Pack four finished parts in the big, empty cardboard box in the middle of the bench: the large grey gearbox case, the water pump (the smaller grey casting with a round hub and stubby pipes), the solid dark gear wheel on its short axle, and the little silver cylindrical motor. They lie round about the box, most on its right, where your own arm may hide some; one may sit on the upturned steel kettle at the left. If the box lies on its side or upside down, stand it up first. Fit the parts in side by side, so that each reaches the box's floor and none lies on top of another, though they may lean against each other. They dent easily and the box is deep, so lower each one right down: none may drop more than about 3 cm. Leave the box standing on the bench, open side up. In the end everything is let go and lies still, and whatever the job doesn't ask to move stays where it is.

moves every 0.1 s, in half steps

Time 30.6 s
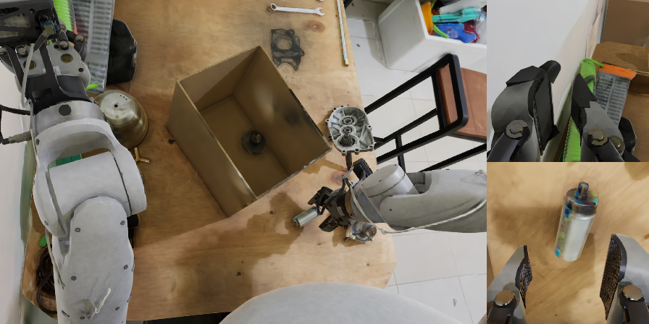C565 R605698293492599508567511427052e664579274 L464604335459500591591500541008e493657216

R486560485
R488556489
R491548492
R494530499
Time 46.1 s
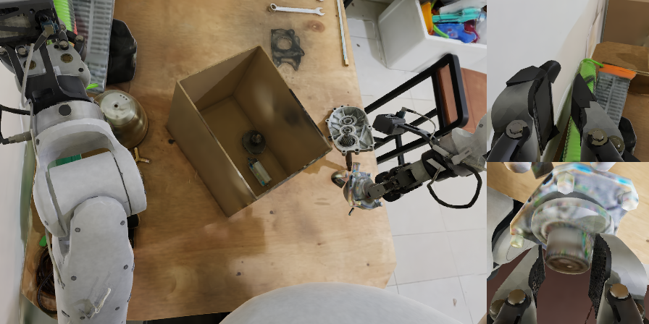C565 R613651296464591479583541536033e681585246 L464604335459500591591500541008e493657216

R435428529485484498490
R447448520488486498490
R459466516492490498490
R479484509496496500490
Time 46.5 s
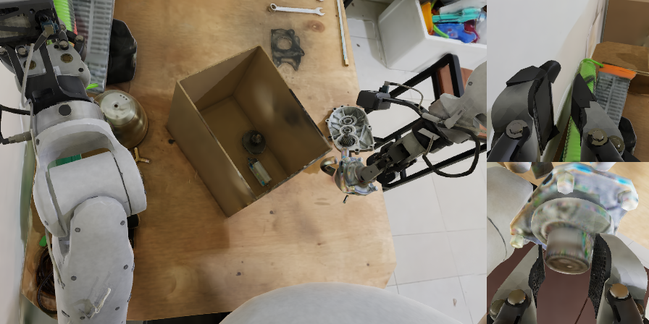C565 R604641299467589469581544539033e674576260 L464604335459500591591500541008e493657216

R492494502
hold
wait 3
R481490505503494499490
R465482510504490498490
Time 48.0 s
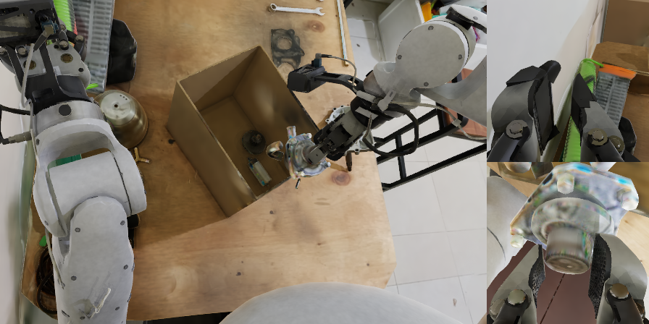C565 R574637305479594474570533563033e651563279 L464604335459500591591500541008e493657216

R433524508509482496490
R443540507508484498490
R464558502504490498490
R481566501e473516519
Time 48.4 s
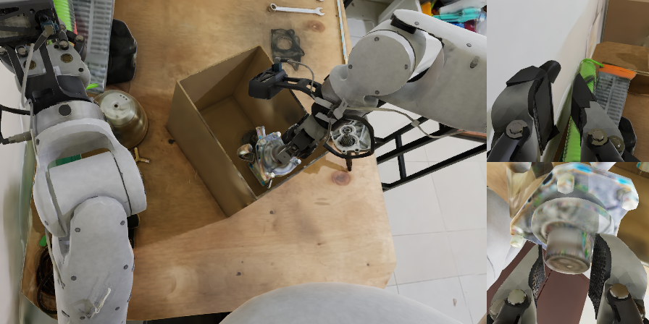C565 R564644307482596477565529570033e642564285 L464604335459500591591500541008e493657216

R493572500e484522516
R500574500
R501574498
R501574498
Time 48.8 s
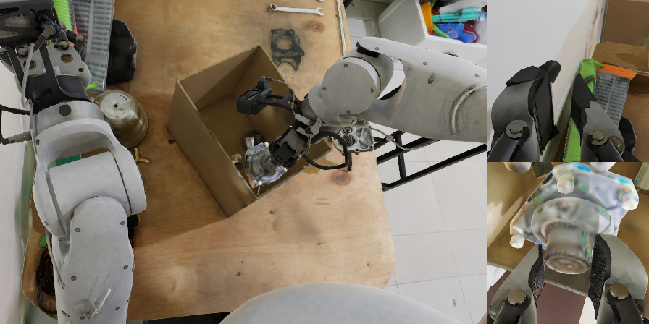C565 R564660307482596477565529571033e639570289 L464604335459500591591500541008e493657216

R501572498
R501574498e498548512
R501574498e496552511
R498574496
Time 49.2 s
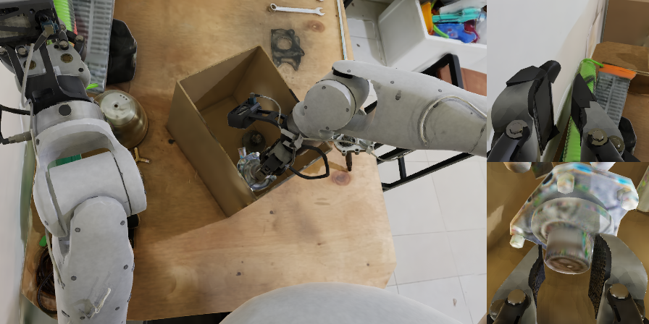C565 R564673307483596477565529571033e637578291 L464604335459500591591500541008e493657216

R499570497
R500566496
R499546497
R501536498
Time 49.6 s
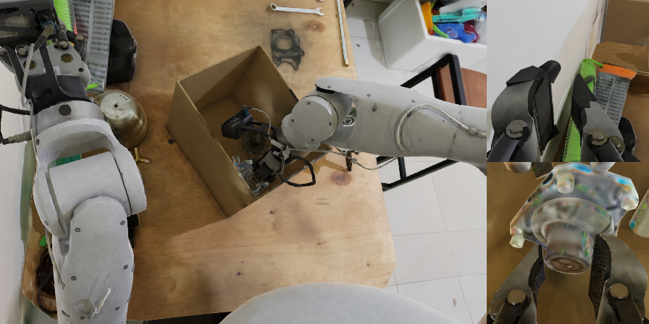C565 R564685307483596477565529570033e635585293 L464604335459500591591500541008e493657216

R500534500e499528502
R500532500e500528500
R497526498
R500516500
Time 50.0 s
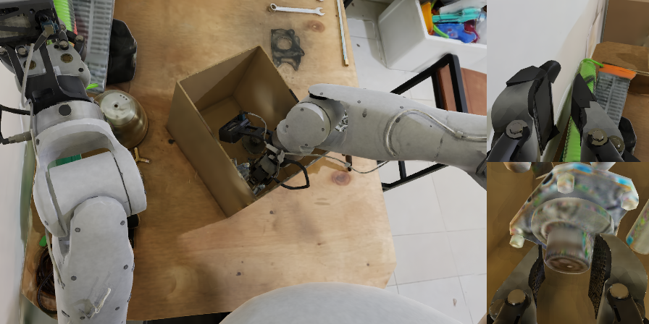C565 R564692307483596477565529570033e634590293 L464604335459500591591500541008e493657216

R498514499
R500514500
R500516500
R500516500
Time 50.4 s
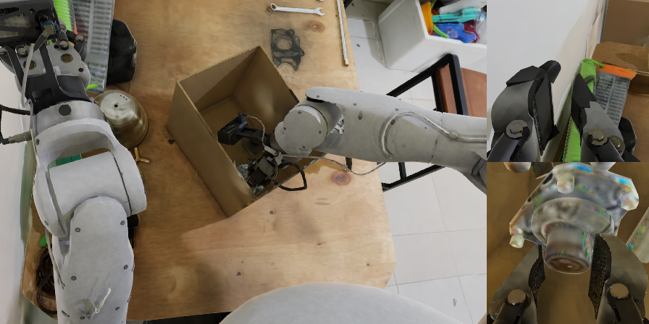C565 R564694307482596477565529570033e633591293 L464604335459500591591500541008e493657216

R500516500
R500510500
R498504499500500500516
R498502499502500501516
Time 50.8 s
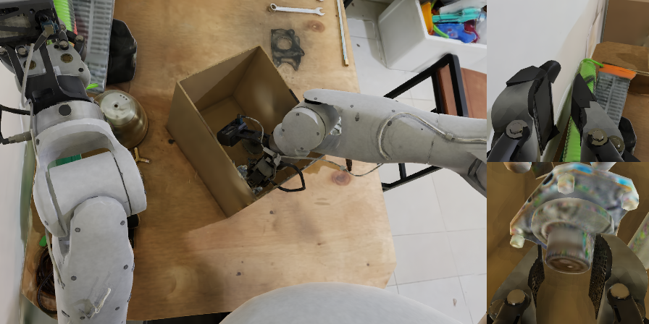C565 R564696307482596477565529570034e633592293 L464604335459500591591500541008e493657216

R500502500502500501513
hold
hold
hold
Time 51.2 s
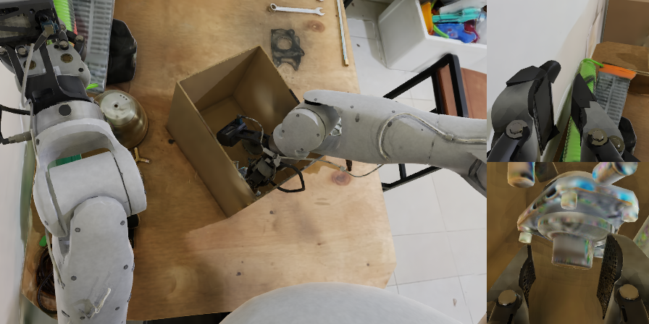C565 R564696307482596477565529570047e633592293 L464604335459500591591500541008e493657216

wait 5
R502478504
R506456510
R505420512
R503396511
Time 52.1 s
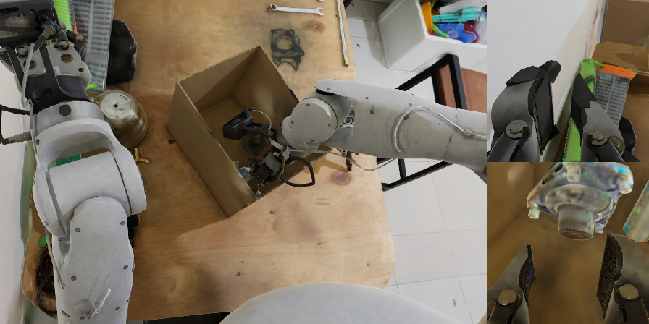C565 R565688307483596476565529570047e636588292 L464604335459500591591500541008e493657216

R499382509
R498380508e532462484
R503380506e533466482
R507380508
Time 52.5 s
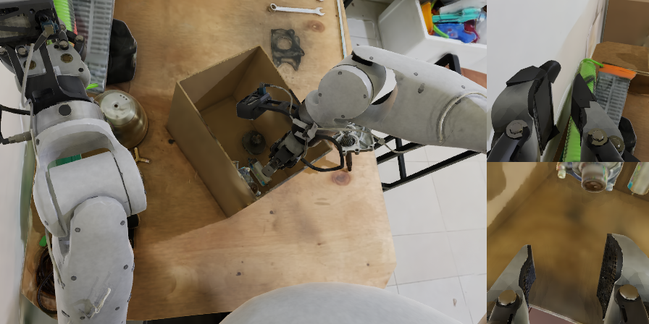C565 R566662308483596476565529570047e643578289 L464604335459500591591500541008e493657216

R527400518502510504500
R542420524501518505500
R555446525500528507507
R556460527501536510507
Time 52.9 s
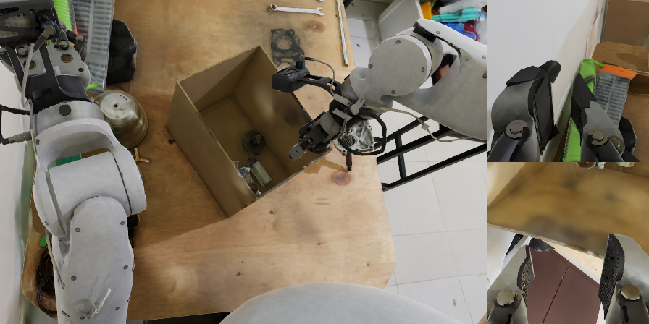C565 R573648311477595479572531563050e651573283 L464604335459500591591500541008e493657216

R561474526499536509508
R566482526500534507500
R566490526500532507506
R566492526499532509500
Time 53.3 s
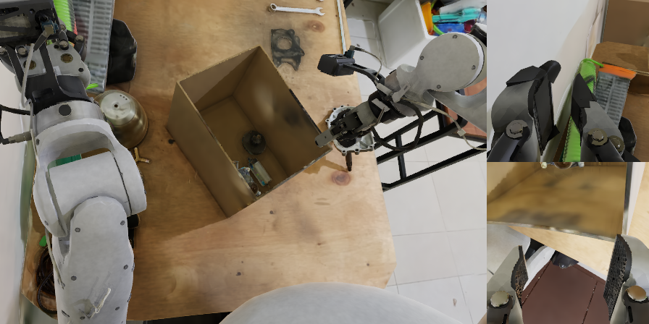C565 R586645316468594486583535544059e663575274 L464604335459500591591500541008e493657216

R567496527499532509505
R567500527500532507500
R567508527500532507506
R567512527500532507500
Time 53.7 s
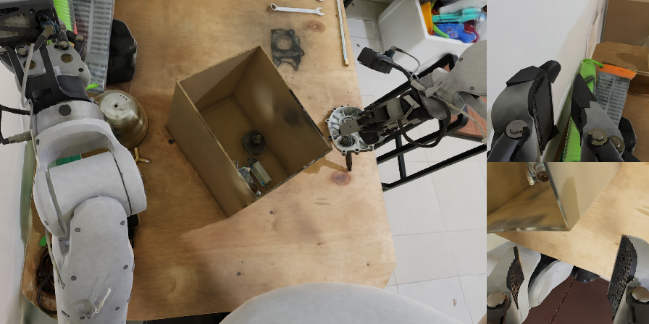C565 R601645322460591496589540522066e672579264 L464604335459500591591500541008e493657216

R566518526500536507500
R564524525499536509500
R562530520498536508500
R561534521498536508500
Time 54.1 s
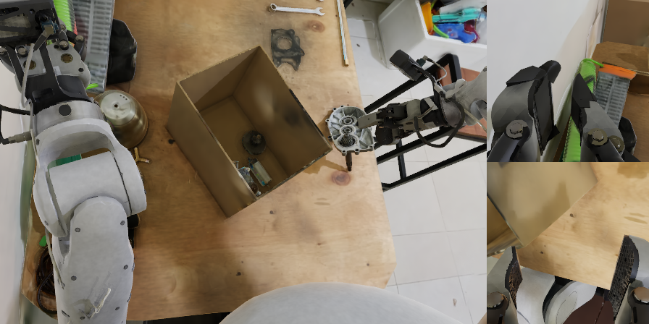C565 R613650327455589507589545500067e678584255 L464604335459500591591500541008e493657216

R560536520499534509500
R560540520499534509500
R556544518498534508500
R555546517498534508500
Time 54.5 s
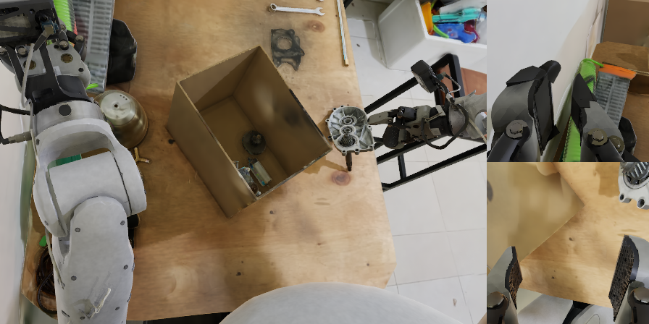C565 R624658332453586519584551479067e681588249 L464604335459500591591500541008e493657216

R555548517499532506500
R556548516499530506500
R553548516498530508500
R551546515499530506500
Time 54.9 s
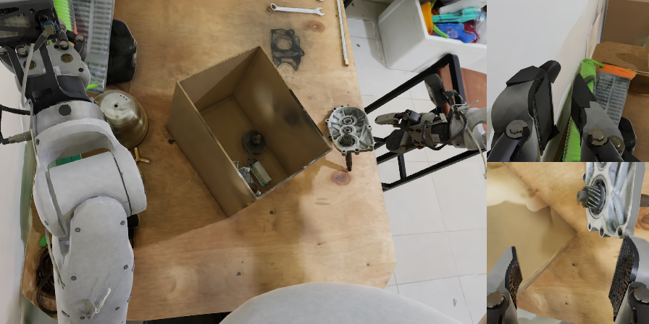C565 R634667336454584529574555461067e682590246 L464604335459500591591500541008e493657216

R534532508498518503500
R527526506498514503500
R528524511500516504500
R527526509498516503500
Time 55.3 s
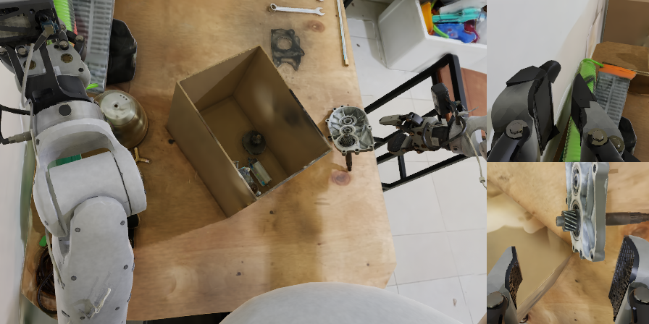C565 R640672338455582534567557452067e682591245 L464604335459500591591500541008e493657216

R522522506499514502500
R511512501500506500500
R508508502499504502500
R510508506501506503500
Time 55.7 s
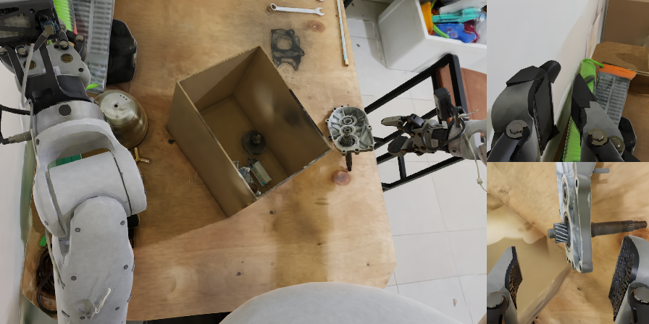C565 R643675339456582537563557448067e682592245 L464604335459500591591500541008e493657216

R513512505499508502500
R511512501499506502500
R511510504499506502500
R510510503499506502500
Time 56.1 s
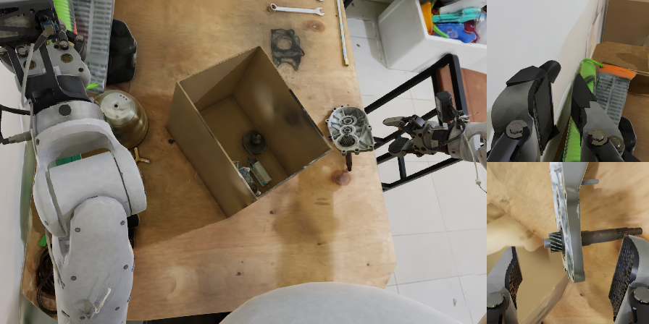C565 R645677340457582539560558445067e682592246 L464604335459500591591500541008e493657216

R507508504
R502504501
Re500508496
hold
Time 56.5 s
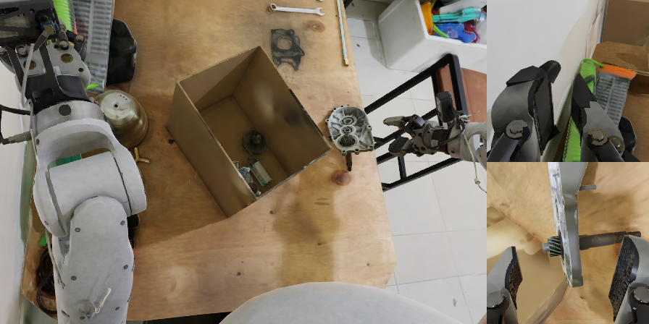C565 R646677341457581539560558445067e682593246 L464604335459500591591500541008e493657216

hold
hold
hold
hold
